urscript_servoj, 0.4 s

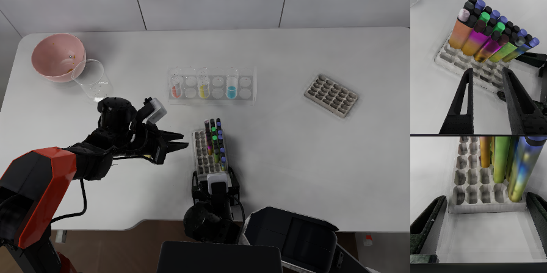R joints 69 127 -42 -51 -55 33, 277 10 14, 92 14 -36, 14 -99 -2, 78. L joints -20 109 -48 -22 -45 5, 330 84 91, 25 -85 -46, -80 -45 39, 26. Camera 8 -15 868, 40 5 -92, 3 -100 -4
servoj([1.2072, 2.2223, -0.7415, -0.8838, -0.9593, 0.5695]) # right
rq_move(47) # right
servoj([-0.3460, 1.9014, -0.8294, -0.3917, -0.7871, 0.0832]) # left
rq_move(186) # left

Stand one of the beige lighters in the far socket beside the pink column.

rq_move(78) # right
servoj([-0.3084, 1.8456, -0.9526, -0.0822, -0.6984, -0.0823]) # left
rq_move(187) # left
